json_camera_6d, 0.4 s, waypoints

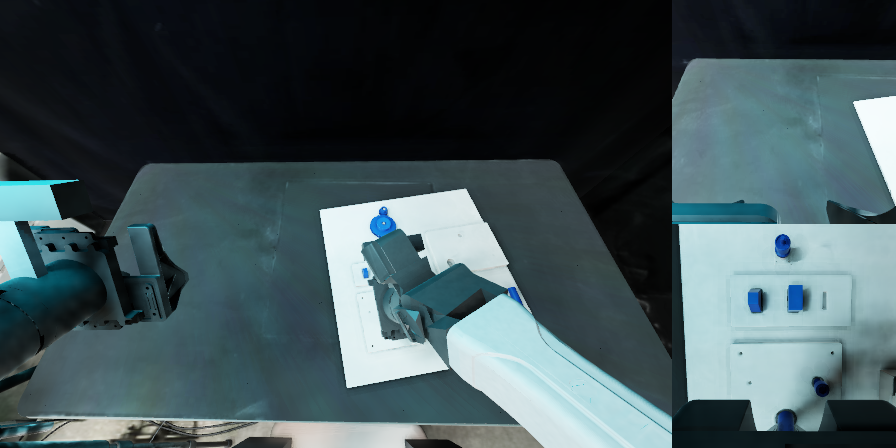R 106 188 475, -1 26 97, 99 -15 5, 13. L -235 73 335, 0 -30 95, 100 -2 -1, 74. Camera 552, -2 -51 -86
{"right": {"position": [0.106, 0.188, 0.475], "rotation": [-0.157, -0.953, 0.257, 0.988, -0.151, 0.046], "gripper": 0.013}, "left": {"position": [-0.235, 0.073, 0.335], "rotation": [-0.021, -0.954, -0.300, 1.000, -0.020, -0.008], "gripper": 0.074}}

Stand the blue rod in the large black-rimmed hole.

{"right": {"position": [0.106, 0.185, 0.472], "rotation": [-0.156, -0.958, 0.241, 0.988, -0.149, 0.048], "gripper": 0.029}, "left": {"position": [-0.235, 0.073, 0.335], "rotation": [-0.023, -0.954, -0.299, 1.000, -0.021, -0.009], "gripper": 0.074}}
